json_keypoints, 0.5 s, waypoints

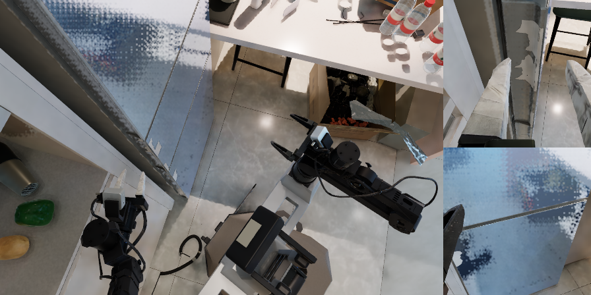R 126 -327 15, 100 0 -3, 0 -100 -1, 101. L 373 39 60, 52 -83 -20, -85 -53 -1, 46. Camera 90 31 808, 18 -25 -95, -81 -59 0
{"right": {"points": [5.6, -328.0, 18.7, 125.3, -266.9, 15.7, 125.8, -387.9, 13.9]}, "left": {"points": [310.3, 138.6, 84.2, 344.6, 21.6, 59.7, 400.4, 56.2, 60.6]}}

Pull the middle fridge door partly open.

{"left": {"points": [356.6, 79.6, 35.9, 374.0, -40.8, 10.5, 433.4, -14.7, 10.5]}}
